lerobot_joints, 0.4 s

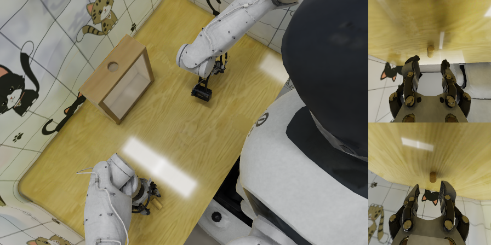R joints 2 -63 -34 -91 -17 -28 82, 344 -237 49, -10 -45 -89, 97 14 -18, 50. L joints 18 -36 9 -97 -4 35 -79, 244 292 55, -43 5 -90, -11 -99 0, 50. Camera 181 196 1023, 13 -19 -97, -81 -58 0
{"right_j1.pos": 2.2, "right_j2.pos": -63.4, "right_j3.pos": -34.3, "right_j4.pos": -90.5, "right_j5.pos": -17.0, "right_j6.pos": -28.3, "right_j7.pos": 81.9, "right_grip.pos": 42, "left_j1.pos": 18.2, "left_j2.pos": -36.0, "left_j3.pos": 9.1, "left_j4.pos": -96.5, "left_j5.pos": -4.1, "left_j6.pos": 34.5, "left_j7.pos": -79.0, "left_grip.pos": 41}

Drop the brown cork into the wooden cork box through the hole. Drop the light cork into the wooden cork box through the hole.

{"right_j1.pos": 5.2, "right_j2.pos": -66.3, "right_j3.pos": -40.5, "right_j4.pos": -88.5, "right_j5.pos": -15.1, "right_j6.pos": -27.3, "right_j7.pos": 76.5, "right_grip.pos": 42, "left_j1.pos": 14.5, "left_j2.pos": -37.4, "left_j3.pos": 15.8, "left_j4.pos": -96.2, "left_j5.pos": -7.8, "left_j6.pos": 33.3, "left_j7.pos": -74.5, "left_grip.pos": 42}
